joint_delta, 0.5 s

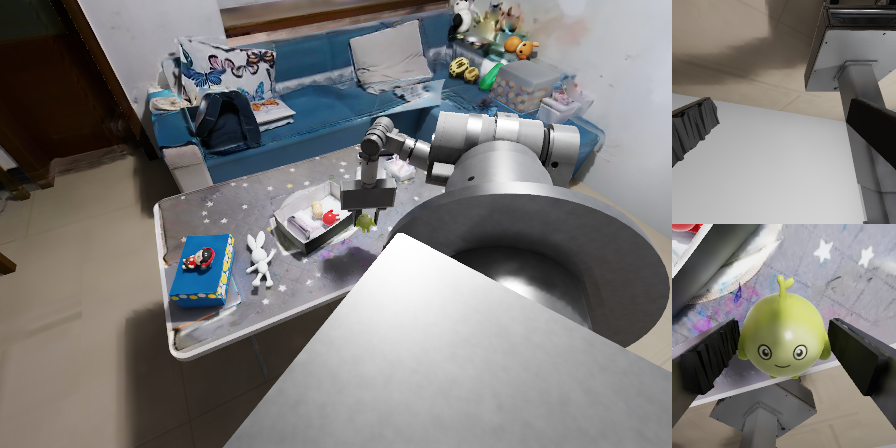R joints 85 -28 -77 -93 55 100 62, 401 -674 122, -1 1 -100, -75 -66 0, 64. L joints 9 77 -138 13 42 119 -16, 542 450 161, -73 0 -68, 0 -100 0, 96. Torso joints 144. Base. Head -52 48. Camera 40 -49 918, 41 -53 -75, -80 -60 -1

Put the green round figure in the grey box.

R521497502517480504520460 E500500
